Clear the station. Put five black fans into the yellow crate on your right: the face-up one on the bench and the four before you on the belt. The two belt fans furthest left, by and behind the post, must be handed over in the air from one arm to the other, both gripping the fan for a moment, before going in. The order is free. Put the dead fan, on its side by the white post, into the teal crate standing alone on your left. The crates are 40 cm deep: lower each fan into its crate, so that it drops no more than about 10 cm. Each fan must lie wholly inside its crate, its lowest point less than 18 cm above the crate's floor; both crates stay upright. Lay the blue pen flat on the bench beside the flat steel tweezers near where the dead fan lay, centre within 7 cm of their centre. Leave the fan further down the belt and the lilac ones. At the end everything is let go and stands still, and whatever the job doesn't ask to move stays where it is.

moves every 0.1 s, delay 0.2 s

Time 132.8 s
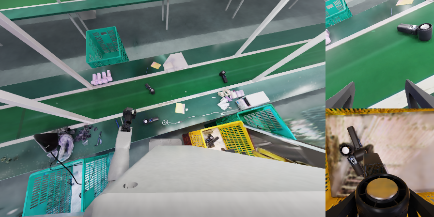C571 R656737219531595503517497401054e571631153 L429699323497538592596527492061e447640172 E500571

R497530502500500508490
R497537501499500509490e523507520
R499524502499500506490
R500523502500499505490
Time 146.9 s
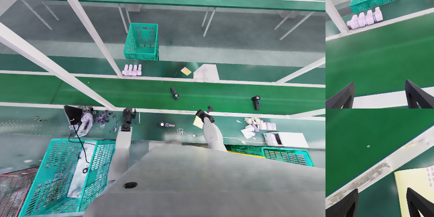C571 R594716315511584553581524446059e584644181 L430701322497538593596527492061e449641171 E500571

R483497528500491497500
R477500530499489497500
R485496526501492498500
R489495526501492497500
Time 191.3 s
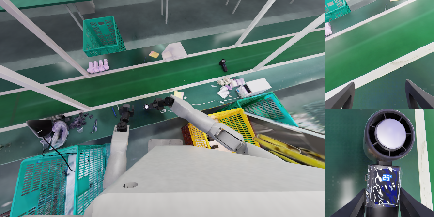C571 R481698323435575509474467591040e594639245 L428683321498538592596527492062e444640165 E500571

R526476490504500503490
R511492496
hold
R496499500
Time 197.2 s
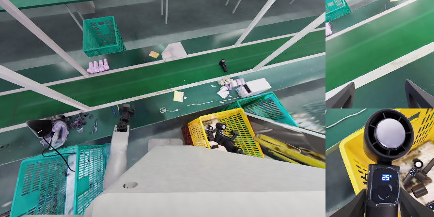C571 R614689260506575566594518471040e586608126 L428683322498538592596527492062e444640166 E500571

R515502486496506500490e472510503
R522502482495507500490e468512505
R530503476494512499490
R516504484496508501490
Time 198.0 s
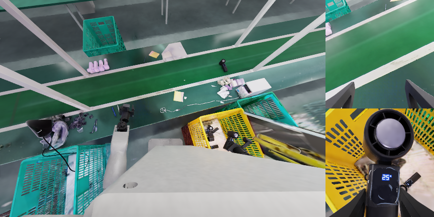C571 R633689245521582552585511448040e569611127 L428683322498538592596527492062e444640166 E500571

R515504485496506500490
R522503481494508500490
R529503476493510499490
R519504484496507499490
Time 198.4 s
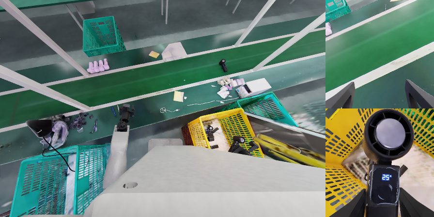C571 R641689237528586543578506438040e565614129 L428683322498538592596527492062e444640166 E500571

R515505486497506500490
R521504481495508500490e506504502
R527503477494509499490e509504502
R521502484495505499490
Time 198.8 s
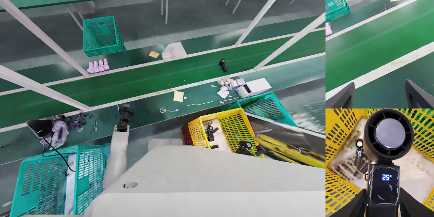C571 R650689229534588534570501429040e563616131 L428683322498538592596527492062e444640166 E500571

R517502488496504499490
R514503489497504500490
R513503490497504500490e510501499
R512502491497503500490e513498496
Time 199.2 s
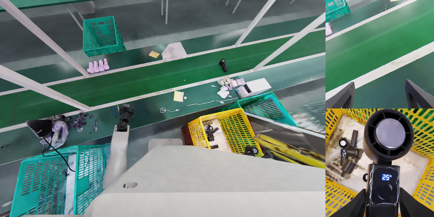C571 R658690221537589525563495423040e565617131 L428683322498538592596527492062e444640166 E500571

R511502493497502499490
R510501494498502499490
R507502494498501500490e509498497
R506503496498501500490e511496495
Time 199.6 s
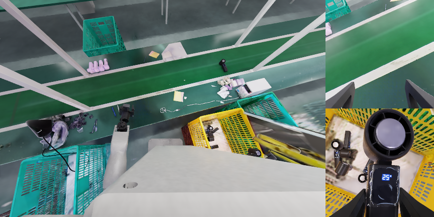C571 R663690218539590520559492419040e568617131 L428683322498538592596527492062e444640166 E500571

R508502496
R509501494498501499490
R506501496
R503502499e507498497
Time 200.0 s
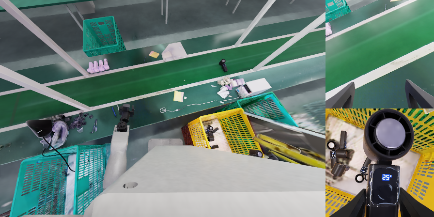C571 R665690216539590518557491418040e570616131 L428683322498538592596527492062e444640166 E500571

R500503501e506498497
R502501501
R501502500
R501502500
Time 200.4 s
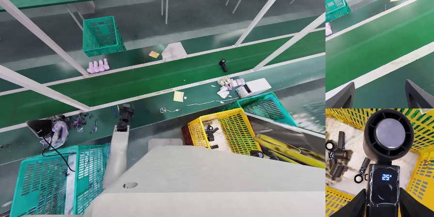C571 R665690216539590517556491417040e571615130 L428683322498538592596527492062e444640166 E500571

R501502500
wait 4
R501514500
R502526500500500501490
R503535500500500502490
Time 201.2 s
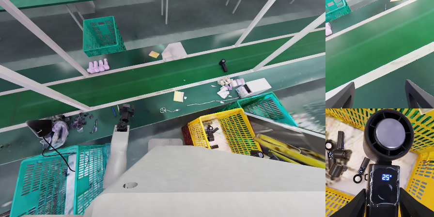C571 R666690216540590516556490418040e572615130 L428683322498538592596527492062e444640166 E500571

R503539501500500503490
R504534503500500502490
R504533505501500502490
R505535504501500502490
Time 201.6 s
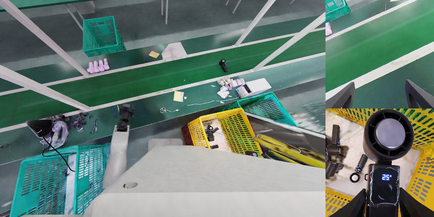C571 R666704214537592515556491418040e575617132 L428683322498538592596527492062e444640166 E500571

R504539503500500503490
R504525502
R504525503
R503530505501500501490
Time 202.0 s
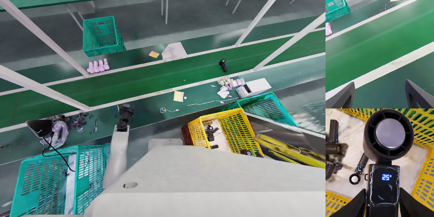C571 R667717214534593515557492418040e579621137 L428683322498538592596527492062e444640166 E500571

R504539503500500503490
R502526504
R504525503e503513515
R505529505502500501490e504515518
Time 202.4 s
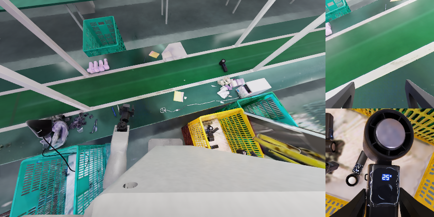C571 R668729214531594514557493418040e583624141 L428683322498538592596527492062e444640166 E500571

R504539503501501503490
R501526503
R503525504
R504530507501500501490
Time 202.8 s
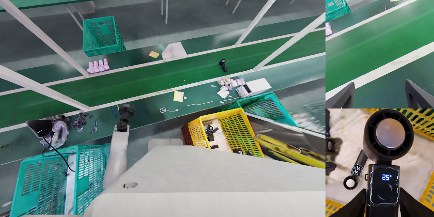C571 R669740214528595514557495418040e585628147 L428683322498538592596527492062e444640166 E500571

R506539504500500502490
R503526504
R504524504500500502490
R504530507
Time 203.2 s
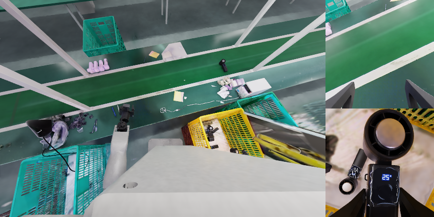C571 R669751214526595514557496418040e589632153 L428683322498538592596527492062e444640166 E500571

R506537502500501502490
R505537505501501502490
R502538506501500503490
R504525507
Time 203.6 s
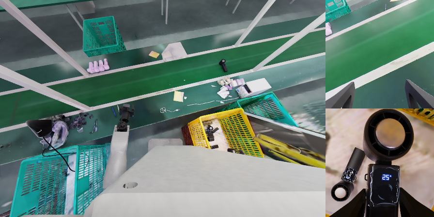C571 R671763213524596514557498418040e593635162 L428683322498538592596527492062e444640166 E500571

R505519507
R504520508
R503526501
R500526503
